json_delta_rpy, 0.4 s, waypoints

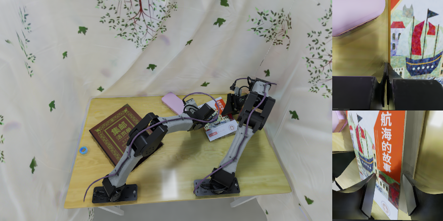R 377 -362 41, 21 64 -74, 17 -77 -62, 49. L 341 -209 18, 64 -19 -75, 19 -90 39, 0. Camera -169 -17 908, 56 -1 -83, -6 -100 -3

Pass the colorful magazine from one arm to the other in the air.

{"right": {"position": {"x": 0.5, "y": 8.7, "z": 32.3}, "rotation": {"roll": 4.6, "pitch": -0.7, "yaw": -0.3}, "grip": 0.50}, "left": {"position": {"x": -1.0, "y": -1.9, "z": -3.9}, "rotation": {"roll": -0.4, "pitch": 0.7, "yaw": -0.6}}}
